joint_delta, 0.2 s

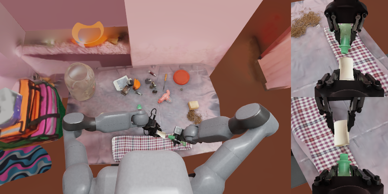R joints 50 45 -141 122 76 -15 8, 276 -217 63, 8 20 -98, 94 -34 0, 32. L joints 0 -68 69 -93 -26 35 36, 302 -131 76, -16 -50 -85, -95 30 0, 34. Camera 76 -20 1355, 36 -1 -93, -1 -100 1

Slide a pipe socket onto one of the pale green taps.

R498500499503500499503468 L487484522511487494489466
